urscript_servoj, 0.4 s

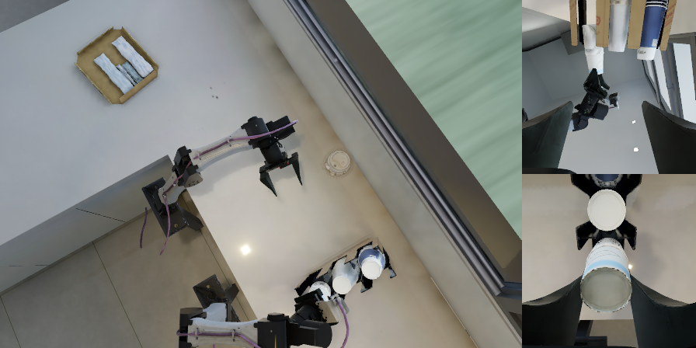R joints -30 77 91 -61 -21 -20, 305 -340 309, 73 -1 -68, -2 -100 -1, 52. L joints -6 123 126 -80 60 -85, 411 10 301, 2 -88 -48, 94 -14 30, 86. Camera 220 -142 1438, 12 20 -97, 86 -50 0
servoj([-0.5211, 1.3501, 1.5927, -1.0586, -0.3579, -0.3534]) # right
rq_move(103) # right
servoj([-0.1029, 2.1398, 2.1981, -1.3899, 1.0557, -1.4910]) # left
rq_move(2) # left

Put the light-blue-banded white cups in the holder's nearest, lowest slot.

servoj([-0.4834, 1.2879, 1.2995, -0.8014, -0.3253, -0.3009]) # right
rq_move(222) # right
rq_move(0) # left
